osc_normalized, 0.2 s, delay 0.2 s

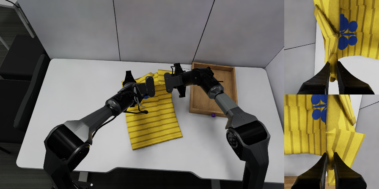R 480 -46 150, 38 41 -83, 83 23 50, 12. L 423 131 180, 61 12 -79, -77 -16 -62, 12. Camera -50 50 960, 49 3 -87, 7 -100 0

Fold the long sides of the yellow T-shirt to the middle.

[0.013, -0.050, 0.195, 0.019, -0.086, -0.116, 1.00, 0.083, -0.034, 0.195, 0.024, -0.120, -0.144, 1.00]
